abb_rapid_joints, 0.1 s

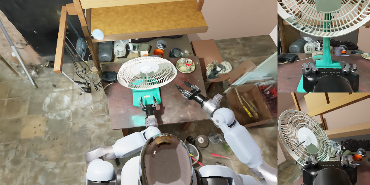R joints -59 27 24 119 77 -18 -7, 532 -162 331, 75 64 -14, 60 -76 -26, 61. L joints 36 -72 38 -93 -35 -2 -71, 571 22 109, 98 11 -14, 11 -99 0, 76. Camera -49 58 1258, 49 2 -87, 2 -100 -1
T_ROB_R: MoveAbsJ [-59.1,26.9,23.9,119.1,77.3,-17.5,-7.2], vmax, fine, tool0;
T_ROB_R: g_MoveTo 61.2;
T_ROB_L: MoveAbsJ [35.5,-72.3,38.0,-93.1,-35.3,-1.9,-70.7], vmax, fine, tool0;
T_ROB_L: g_MoveTo 75.8;

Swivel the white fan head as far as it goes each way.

Stop;
